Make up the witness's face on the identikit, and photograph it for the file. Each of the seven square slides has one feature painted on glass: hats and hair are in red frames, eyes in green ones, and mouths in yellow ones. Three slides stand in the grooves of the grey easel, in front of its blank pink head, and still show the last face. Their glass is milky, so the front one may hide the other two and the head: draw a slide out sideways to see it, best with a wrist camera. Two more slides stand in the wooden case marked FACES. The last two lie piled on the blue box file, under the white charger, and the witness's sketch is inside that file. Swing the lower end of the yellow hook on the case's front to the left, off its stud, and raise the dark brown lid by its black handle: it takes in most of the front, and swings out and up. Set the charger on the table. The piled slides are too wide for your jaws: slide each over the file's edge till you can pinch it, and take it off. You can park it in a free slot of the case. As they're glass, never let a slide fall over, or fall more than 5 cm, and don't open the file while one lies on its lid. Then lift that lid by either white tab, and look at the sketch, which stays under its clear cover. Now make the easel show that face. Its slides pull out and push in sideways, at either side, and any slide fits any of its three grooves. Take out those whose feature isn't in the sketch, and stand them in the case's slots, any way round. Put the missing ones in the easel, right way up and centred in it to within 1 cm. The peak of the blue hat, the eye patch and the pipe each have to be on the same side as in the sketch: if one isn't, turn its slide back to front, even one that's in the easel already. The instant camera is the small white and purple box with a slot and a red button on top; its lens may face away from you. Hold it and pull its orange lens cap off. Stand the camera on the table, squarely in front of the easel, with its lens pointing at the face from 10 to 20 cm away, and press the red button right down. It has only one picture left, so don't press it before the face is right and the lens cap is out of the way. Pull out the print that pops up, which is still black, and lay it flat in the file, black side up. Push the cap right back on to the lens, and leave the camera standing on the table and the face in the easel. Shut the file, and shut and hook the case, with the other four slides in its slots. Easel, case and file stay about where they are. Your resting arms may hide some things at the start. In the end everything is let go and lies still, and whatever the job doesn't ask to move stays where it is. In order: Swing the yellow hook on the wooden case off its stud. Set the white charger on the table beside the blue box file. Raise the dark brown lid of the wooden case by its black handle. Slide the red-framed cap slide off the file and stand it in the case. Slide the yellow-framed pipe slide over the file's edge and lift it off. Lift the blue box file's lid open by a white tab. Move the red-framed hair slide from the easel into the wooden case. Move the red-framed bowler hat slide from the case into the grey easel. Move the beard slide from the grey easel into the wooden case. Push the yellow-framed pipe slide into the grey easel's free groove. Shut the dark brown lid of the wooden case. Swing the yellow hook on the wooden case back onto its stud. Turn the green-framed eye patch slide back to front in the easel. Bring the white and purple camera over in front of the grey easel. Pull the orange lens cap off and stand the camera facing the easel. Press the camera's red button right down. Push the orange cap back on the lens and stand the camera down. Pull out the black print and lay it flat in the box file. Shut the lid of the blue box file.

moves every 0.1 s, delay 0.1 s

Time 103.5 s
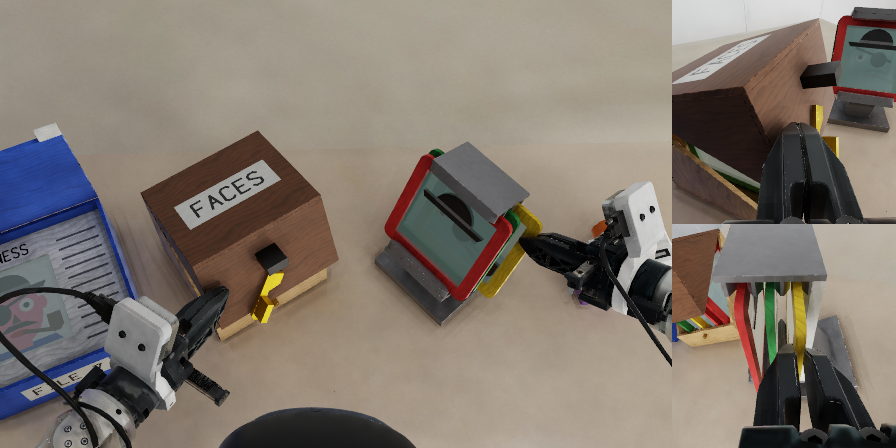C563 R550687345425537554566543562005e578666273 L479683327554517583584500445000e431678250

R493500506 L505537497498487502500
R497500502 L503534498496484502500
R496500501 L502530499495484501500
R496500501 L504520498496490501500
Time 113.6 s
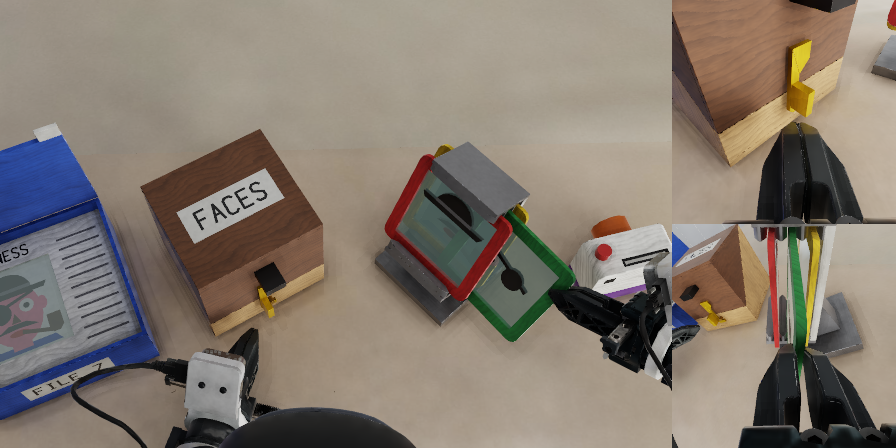C563 R559688328424531558565544562005e583666257 L484706326524526593597501475000e445691247

R519494485
R520493485503501501497
R520491486505501501497
R522490485505501500497
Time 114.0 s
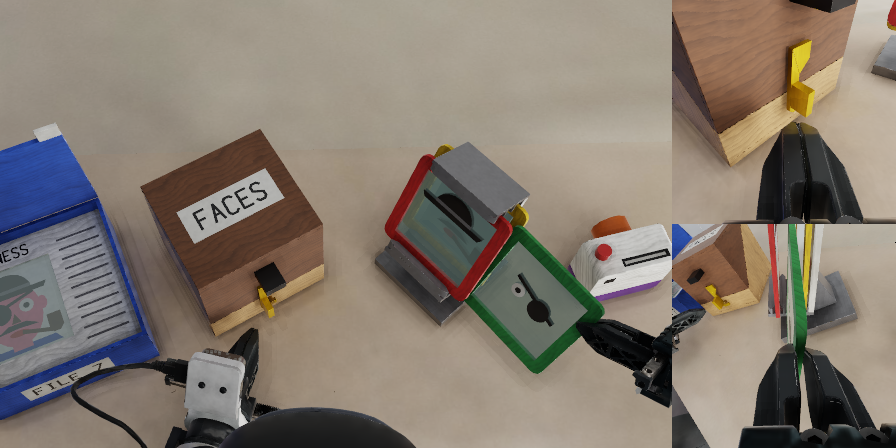C563 R565689320424532557565546560005e584663251 L484706326524526593597501475000e445691247

R523490484505501500497
R501482487507495511497 L504487490502507490500
R479473491509489522497 L508473479504513481500
R465469495510488529497 L514462477506517474500
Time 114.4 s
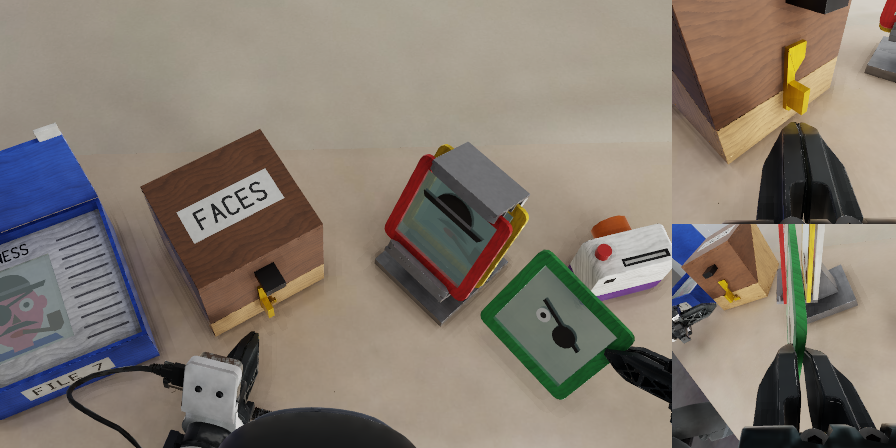C563 R566685315418520554556550566005e584664249 L484703322533524591594493468000e443689245

R462472496508489529497 L519456483508517472500
R461473500507490529497 L523455487509518471514
R461472503507491529497 L525455489509519471512
R462473502506491529497 L524456487510520471508
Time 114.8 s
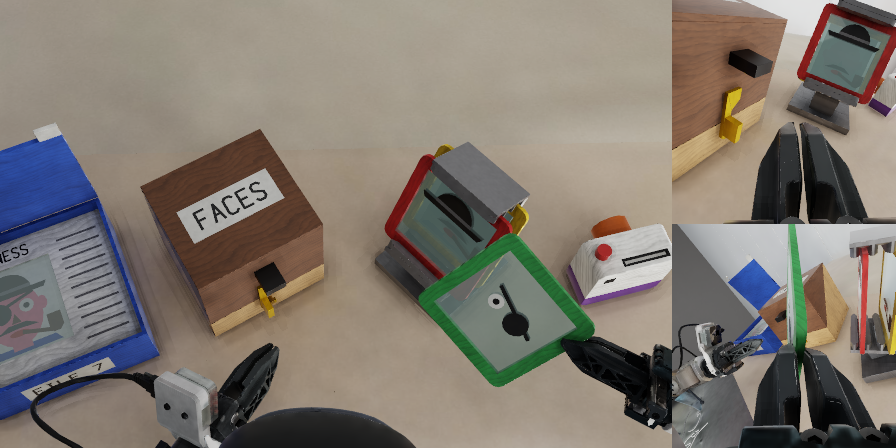C563 R552676315411486543527559576005e581671251 L492689316557500582578467446011e440686241

R463473501506491529497 L522457485510520471500
R463472499506491529497 L519460482509520471512
R463471498506491529497 L517461480509520471512
R463470497505491528497 L516463482509520471507
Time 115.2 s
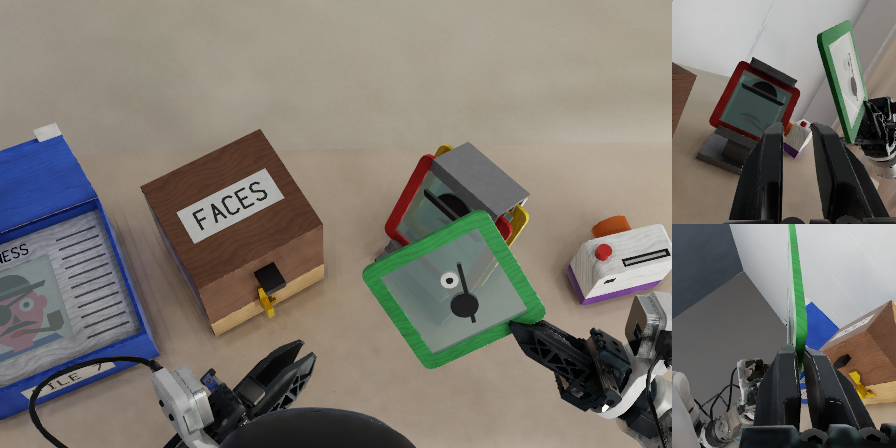C563 R539667315418453531498558581005e575680254 L500674310571469563547454425022e441687243

R463470498505491528497 L516464484509520471500
R476479498504494518497 L510478490505513481500
R489489499503498508497 L504492496501506491500
R497496500 L500500499499501497500
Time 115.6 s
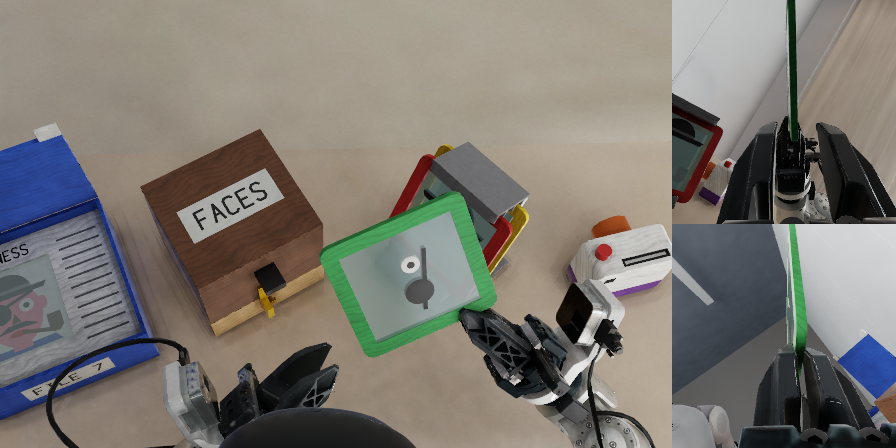C563 R531661314429434523478552582005e569687257 L504665306570447547521452415023e444691246

R498496500
R499497500
R499496500
R499497500
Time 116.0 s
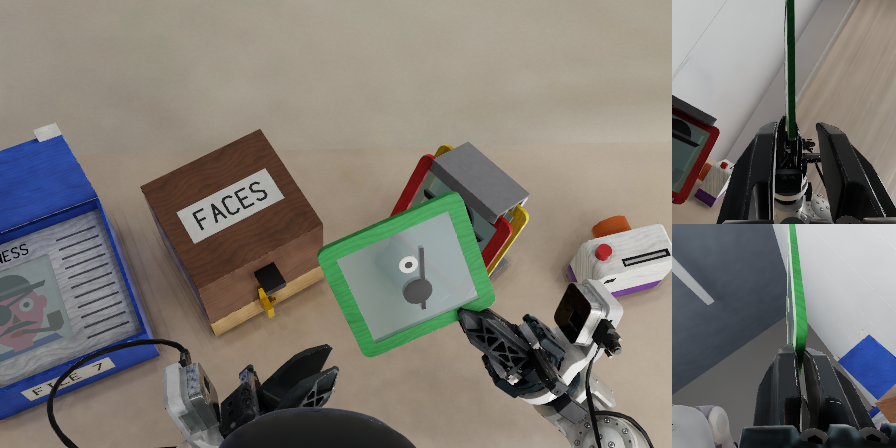C563 R530660314429434523478552583005e569687257 L504665306570446547521452415023e444691246

R499498500
hold
hold
hold
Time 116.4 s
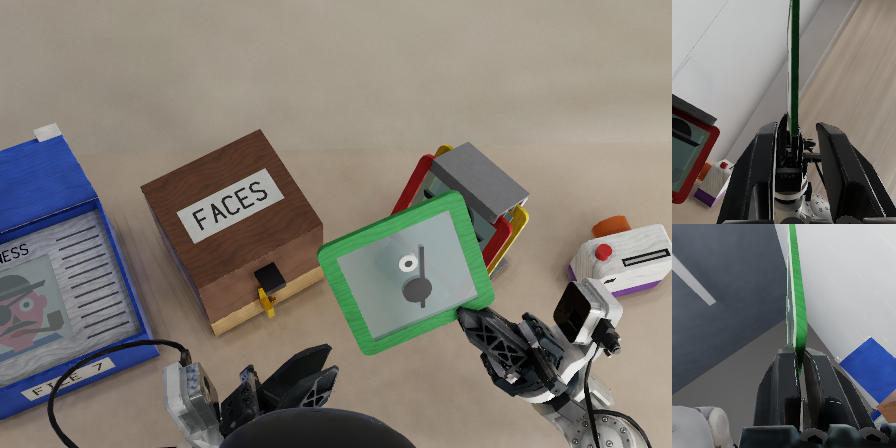C563 R530660314429433522478551583005e569687258 L504665306569446548520451415023e444691247

hold
L505495504500501502500
L510490509499502503500
L514486511499503504500
L514486511498503504500
L514487511498503504500
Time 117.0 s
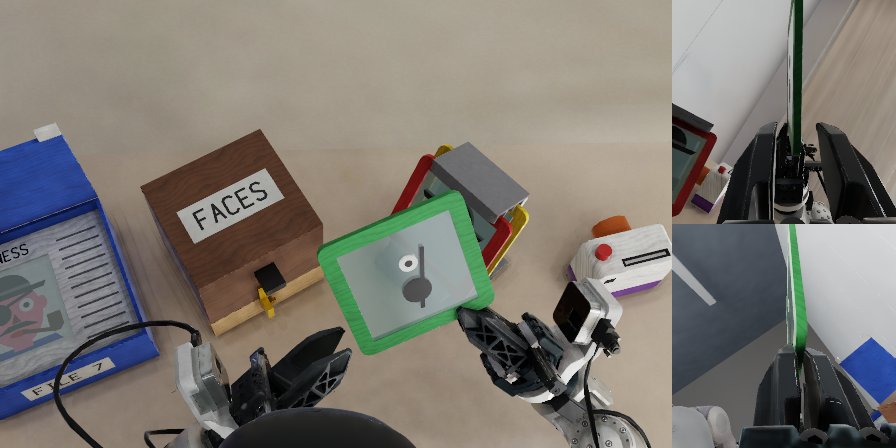C563 R530660314429433522478551583005e569687258 L508660310572449546520451415023e445692253

L514487511498503505500
L509492507499502504500
L504497503
L500500501500500501477
